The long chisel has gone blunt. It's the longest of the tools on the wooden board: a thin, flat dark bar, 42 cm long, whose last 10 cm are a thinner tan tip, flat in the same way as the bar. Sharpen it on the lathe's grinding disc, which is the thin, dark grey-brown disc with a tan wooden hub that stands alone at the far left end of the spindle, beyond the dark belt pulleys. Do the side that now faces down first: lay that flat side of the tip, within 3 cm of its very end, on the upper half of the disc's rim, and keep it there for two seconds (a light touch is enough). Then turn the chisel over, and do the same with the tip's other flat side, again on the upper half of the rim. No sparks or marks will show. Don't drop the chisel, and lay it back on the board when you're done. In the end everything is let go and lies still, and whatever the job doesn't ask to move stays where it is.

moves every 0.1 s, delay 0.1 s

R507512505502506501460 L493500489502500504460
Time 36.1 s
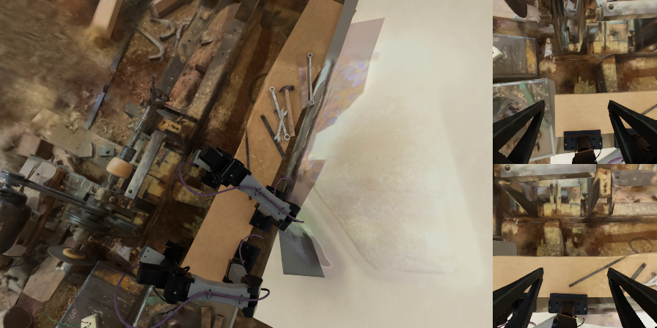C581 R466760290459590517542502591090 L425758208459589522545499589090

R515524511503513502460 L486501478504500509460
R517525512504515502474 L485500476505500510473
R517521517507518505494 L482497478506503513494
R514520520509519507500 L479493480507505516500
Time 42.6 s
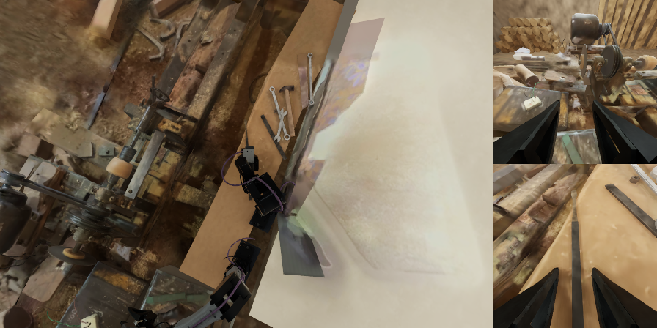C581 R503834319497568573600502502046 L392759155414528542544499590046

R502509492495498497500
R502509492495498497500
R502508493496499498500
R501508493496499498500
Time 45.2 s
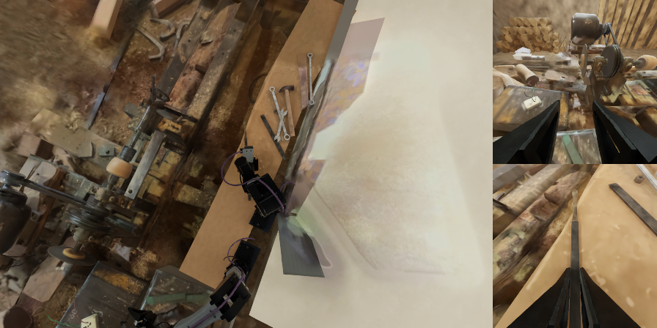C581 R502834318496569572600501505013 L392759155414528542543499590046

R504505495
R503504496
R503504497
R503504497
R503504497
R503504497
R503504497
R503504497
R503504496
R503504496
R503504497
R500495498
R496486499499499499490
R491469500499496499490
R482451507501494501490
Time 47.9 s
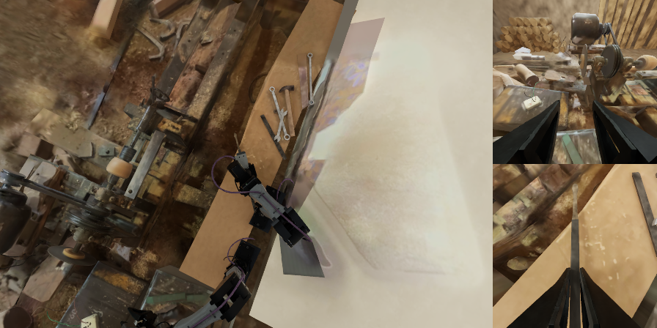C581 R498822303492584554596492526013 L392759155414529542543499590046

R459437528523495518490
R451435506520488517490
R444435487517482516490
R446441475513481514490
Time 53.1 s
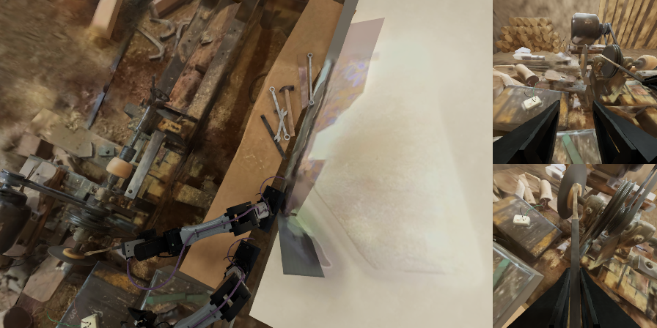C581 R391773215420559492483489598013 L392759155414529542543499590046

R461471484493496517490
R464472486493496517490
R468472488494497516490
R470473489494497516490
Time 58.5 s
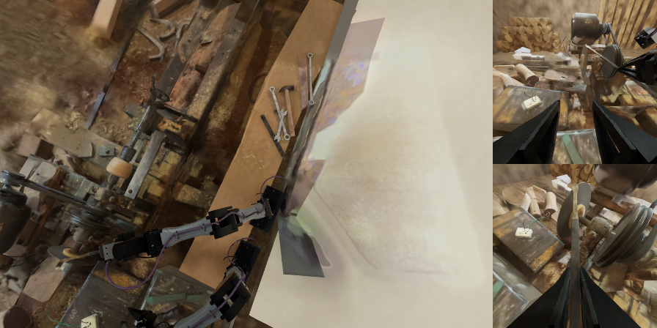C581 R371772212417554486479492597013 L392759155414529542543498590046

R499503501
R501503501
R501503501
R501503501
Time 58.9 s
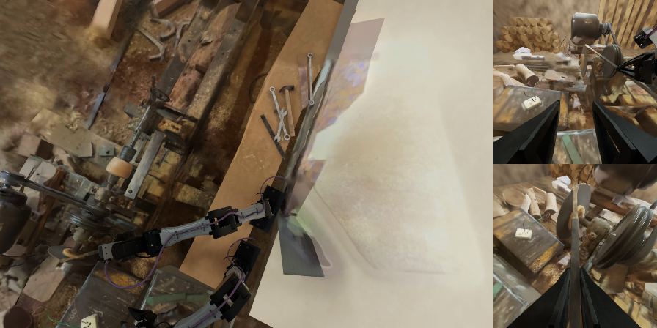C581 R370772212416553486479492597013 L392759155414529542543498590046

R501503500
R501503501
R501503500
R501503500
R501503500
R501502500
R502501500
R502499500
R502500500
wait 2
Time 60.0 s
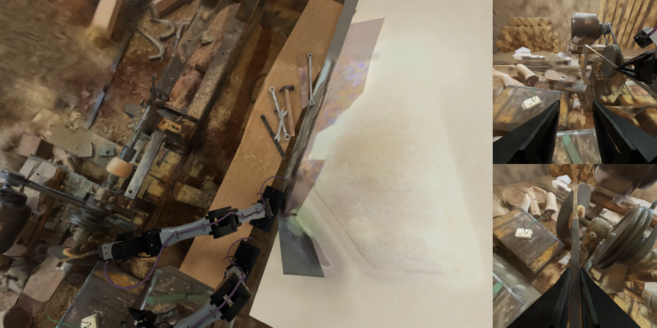C581 R370772212417553486479492597013 L392759155414529542543498590046

hold
hold
hold
hold
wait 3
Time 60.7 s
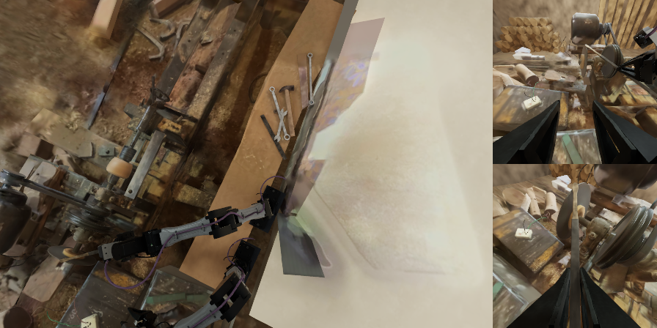C581 R370772212417554486479492597013 L392759155414529542543498590046

hold
hold
hold
hold
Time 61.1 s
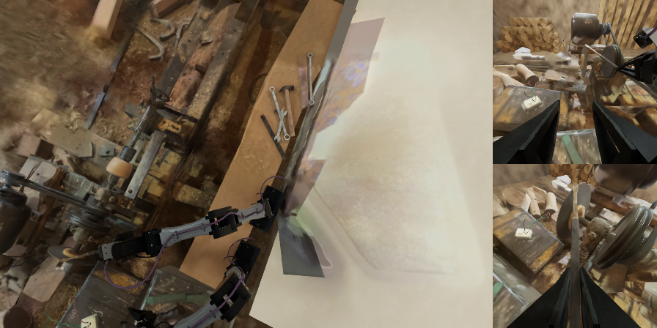C581 R370772212417554486479492597013 L392759155414529542543498590046

hold
hold
hold
hold
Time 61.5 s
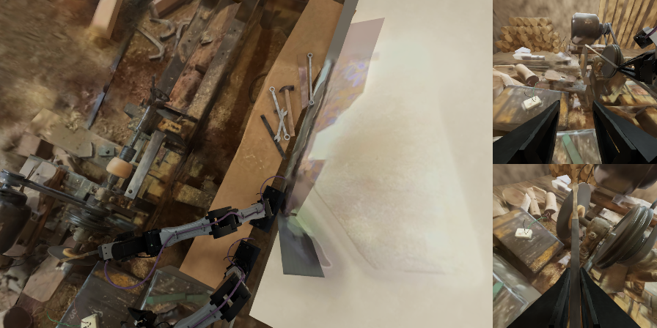C581 R370772212417554486479492597013 L392759155414529542543498590046

hold
hold
hold
hold
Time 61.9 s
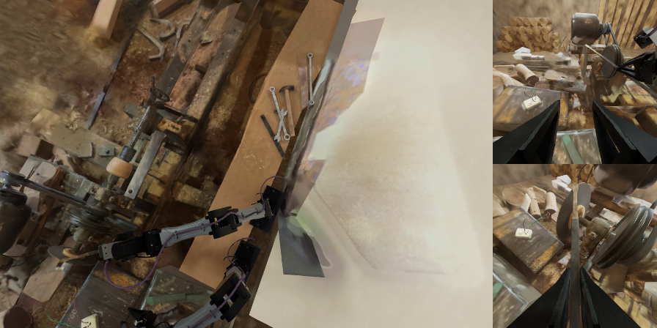C581 R370772212417554486479492597013 L392759155414529542543498590046

hold
hold
hold
hold
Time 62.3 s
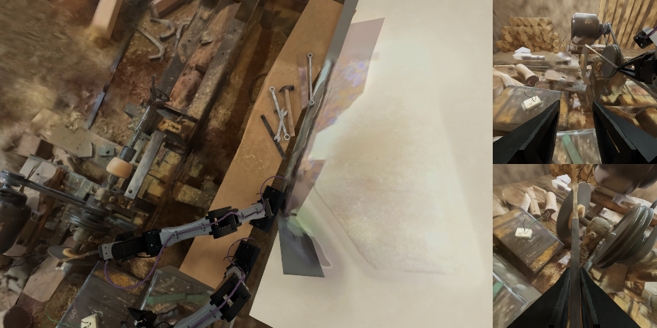C581 R370772212417554486479492597013 L392759155414529542543498590046

hold
hold
hold
R500500500
R499501500
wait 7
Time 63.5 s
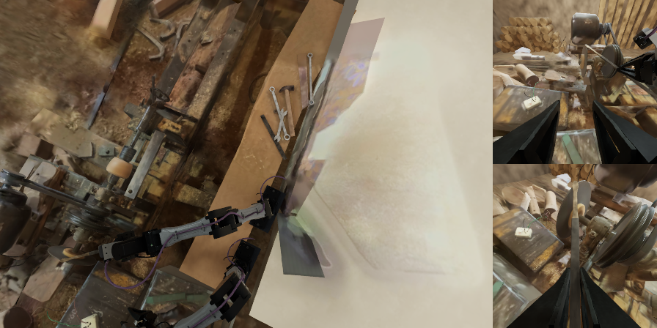C581 R370773212417554486479492597013 L392759155414529542543498590046

hold
hold
hold
hold
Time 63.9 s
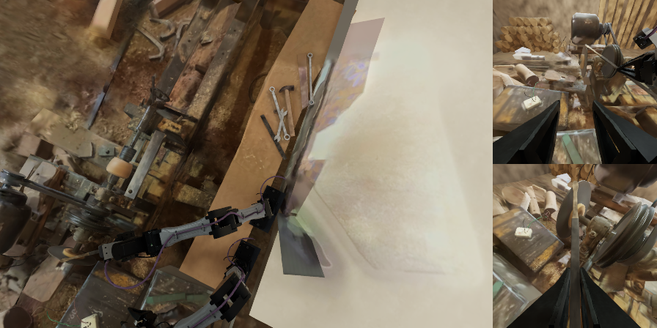C581 R370773212417554486479492597013 L392759155414529542543498590046

hold
hold
hold
hold
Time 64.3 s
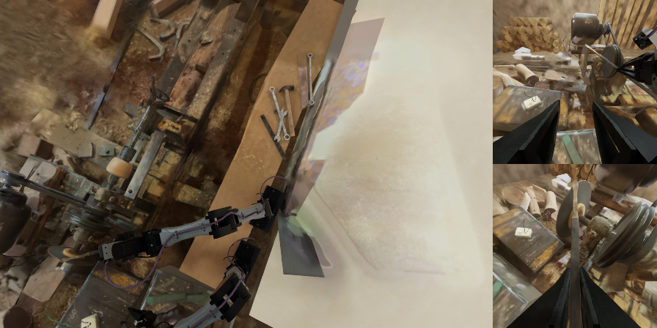C581 R370773212417554486479492597013 L392759155414529542543498590046

hold
hold
hold
hold
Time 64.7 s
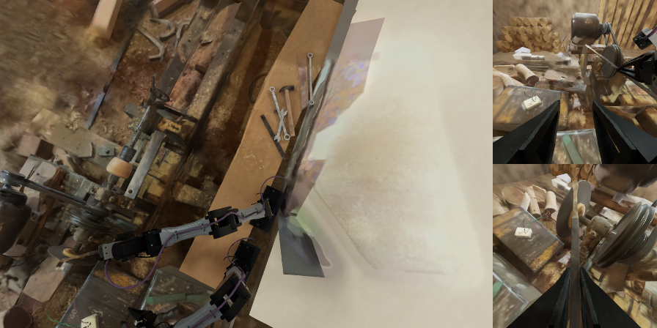C581 R370773212417554486479492597013 L392759155414529542543498590046

hold
hold
hold
hold
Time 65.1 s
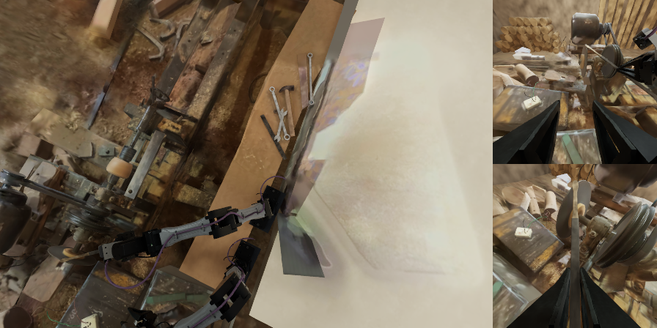C581 R370773212417554486479492597013 L392759155414529542543498590046

hold
R503495500 L502501506506500498500
R506490500 L504501513512501495500
R511484499495499499490 L506501519518501493500
R517478499491499498490 L508498523521502493500
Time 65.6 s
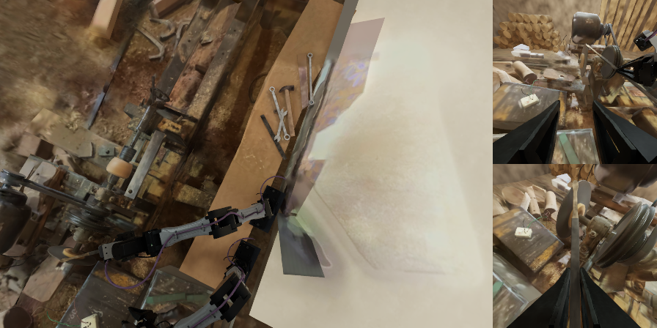C581 R370773212417554486479492597013 L393760156414529542542492590046

R521476496483498497490 L509496526522502493500
R523473496478498496490 L508493527522503495500
R521472494473497497490 L508491527522503495500
R518470493471497498490 L507491526522503495500
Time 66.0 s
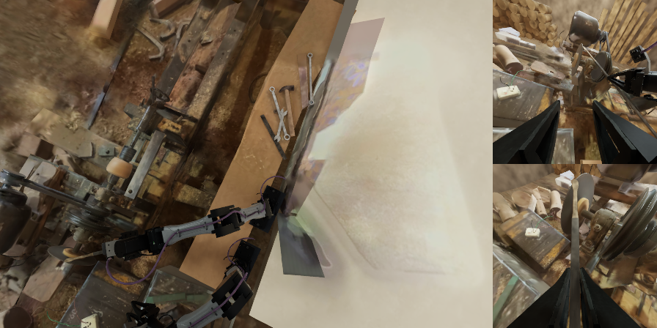C581 R375773212421557478478506597013 L395762161417527548540469586046

R516467490470497499490 L507491526521502495500
R513459488468497502490 L507490526521502495500
R511452486467497505490 L508490525521502496500
R511448486467497507490 L507489524521502496500
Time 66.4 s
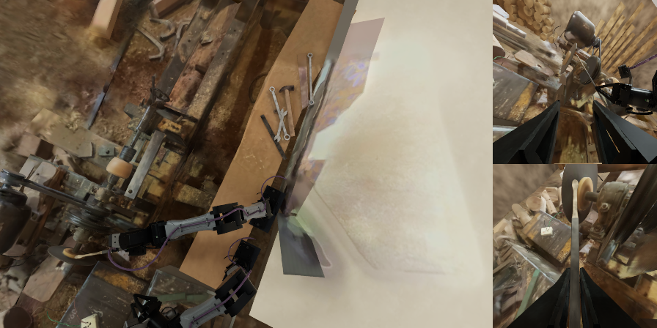C581 R381777211428559465481532593013 L397763168419523554536447577046

R510446486467497507490 L507490524521503496500
R509446485467497507490 L506489524521503496500
R509447486467497507490 L507488524521503496500
R510447486467497507490 L507488523521502496500
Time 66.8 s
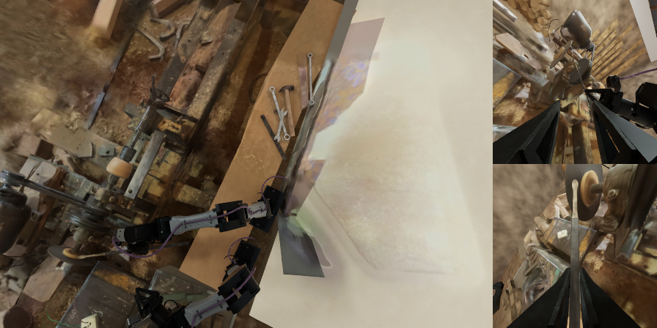C581 R384776208430551450484557581013 L399763174420517558531429563046

R510447487467497507490 L507487523521502497500
R510445487467496508490 L507486523520502497500
R510444488467496508490 L507486522520502497500
R511443489467496508490 L507485522520501497500
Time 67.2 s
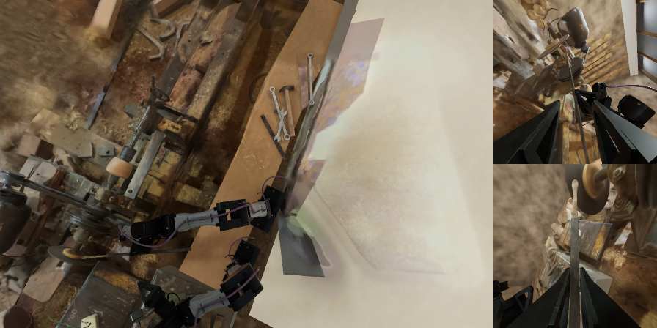C581 R387776206431539439489578562013 L402764181422510562524414545046

R512443489467496508490 L507485521520501497500
R513442489468496509490 L506486520520500497500
R513442490469496509490 L505485518519499498500
R512442492472497510490 L504486515516498498500
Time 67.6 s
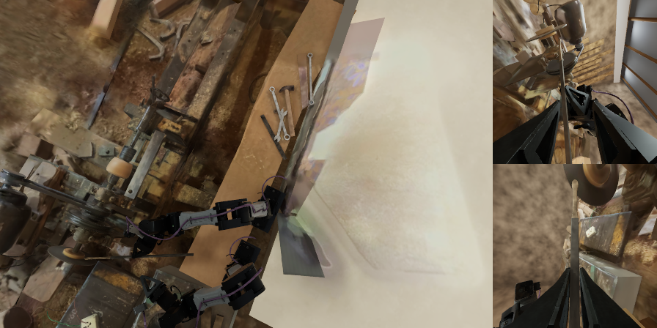C581 R391774203433523430495594535013 L404764189424502565517404522046

R510442493476497511490 L503485512514498500500
R508445495482497512490 L502485507509498502500
R508448495484497512490 L502488506508498502500
R509453495485497511490 L502489506508498501500
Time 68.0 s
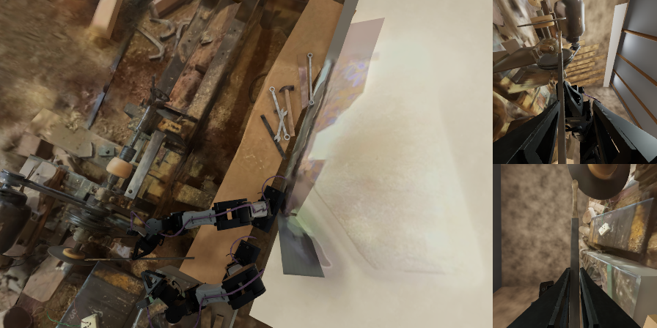C581 R392771202432511427496598519013 L405763192424497565513401511046

R511459495485497509490 L502492508509498500500
R510461495485498508490 L503492509509498500500
R509463496487498508490 L502491506507497501500
R507465496491498509490 L501490503504497502500
